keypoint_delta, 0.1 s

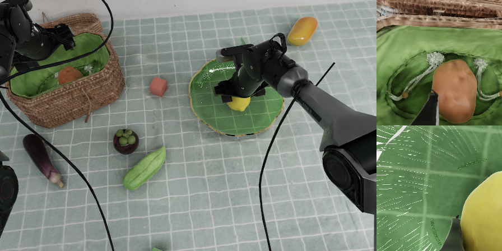R 128 650 417, -6 97 24, 98 0 22, 58. L -310 520 449, -9 87 49, 89 -15 43, 82. Camera 686, 0 89 45, 100 0 0

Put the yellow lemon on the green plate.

R496499500519500509484499501 L500499500504501501497502496
